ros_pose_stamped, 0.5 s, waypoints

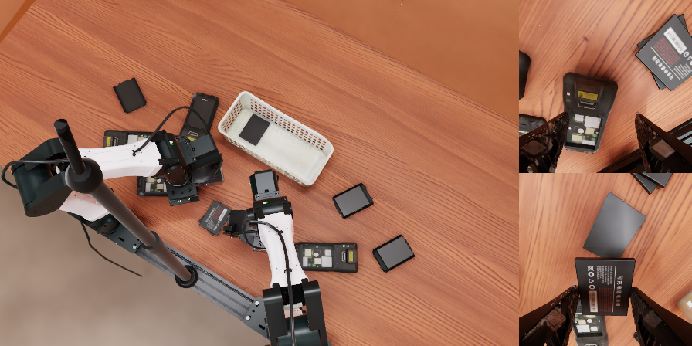R 169 -101 65, 2 0 -100, 90 43 2, 51. L 166 133 61, 3 -1 -100, -74 -67 -1, 73. Camera -54 -205 1394, 24 15 -96, 52 -85 0
right_pose: {position: {x: 0.1694, y: -0.1008, z: 0.0650}, orientation: {x: 0.534, y: 0.846, z: 0.006, w: 0.006}}
right_gripper: {position: 0.0515}
left_pose: {position: {x: 0.1656, y: 0.1332, z: 0.0609}, orientation: {x: 0.915, y: -0.404, z: 0.015, w: 0.001}}
left_gripper: {position: 0.0726}

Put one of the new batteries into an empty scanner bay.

right_pose: {position: {x: 0.1901, y: -0.1892, z: 0.0679}, orientation: {x: 0.498, y: 0.867, z: 0.007, w: 0.010}}
right_gripper: {position: 0.0452}
left_pose: {position: {x: 0.1621, y: 0.0706, z: 0.0670}, orientation: {x: 0.986, y: -0.165, z: 0.016, w: 0.012}}
left_gripper: {position: 0.0720}
